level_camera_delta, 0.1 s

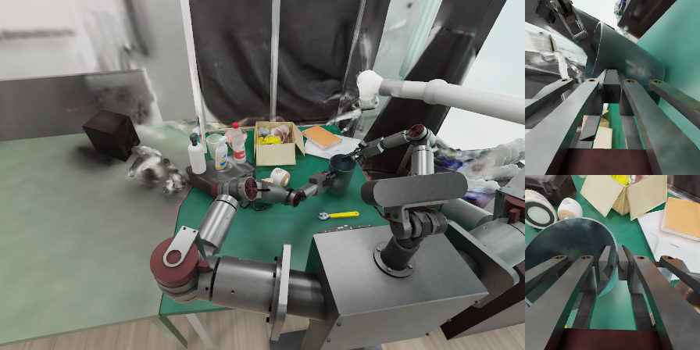R 415 819 982, -56 72 42, 59 -1 81, 10. L 328 834 873, 61 33 72, 6 89 -46, 0. Camera 1004, -1 69 72, 100 1 0

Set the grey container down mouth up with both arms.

R507500509499499501490 L507500510500500500500
